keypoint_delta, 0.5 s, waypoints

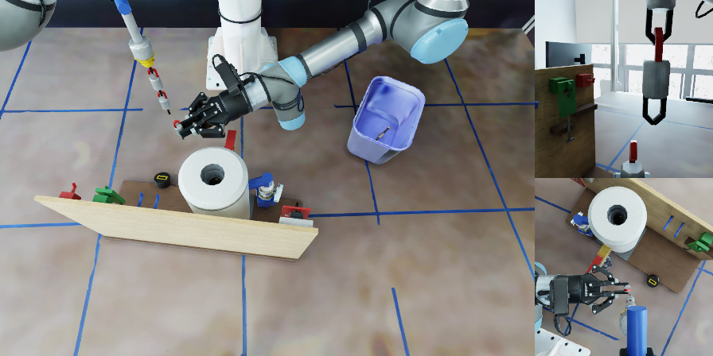R -203 264 414, 2 100 -1, -90 1 -44, 17. L -182 600 406, -88 21 -43, -44 0 90, 19. Camera 817, 3 91 42, 100 -4 0

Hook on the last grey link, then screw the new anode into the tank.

R500500500485500493515500507 L486498501507500485490500519
